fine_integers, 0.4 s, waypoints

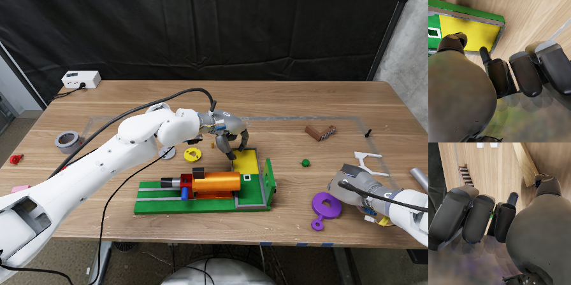R 412 -354 41, 39 -60 -70, -84 -55 0, 36, tips -59 -143 228, -56 -187 227, -27 -140 130, -8 -146 122, 9 -152 116. L 535 -44 68, -5 -8 -100, 88 -47 0, 25, tips -58 154 217, -59 189 218, -28 152 127, -8 158 118, 9 162 111. Camera 64 4 642, 67 3 -74, 2 -100 -2
41236,-35389,4056,22895,-12366,9550,3583,-5854,-14252,22829,-5551,-18683,22731,-2740,-13990,13046,-778,-14630,12153,866,-15182,11611,53470,-4409,6846,26484,15986,-1308,2496,-5831,15426,21732,-5934,18919,21764,-2786,15190,12669,-850,15757,11781,922,16216,11133

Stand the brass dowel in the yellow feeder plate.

41303,-35424,4049,22887,-12374,9558,3863,-5823,-14308,22817,-5531,-18625,22718,-2740,-13990,13046,-777,-14629,12154,866,-15182,11611,61344,2702,6164,25795,18724,1084,2415,-5833,15425,21733,-5938,18927,21766,-2787,15191,12666,-851,15760,11776,922,16216,11133
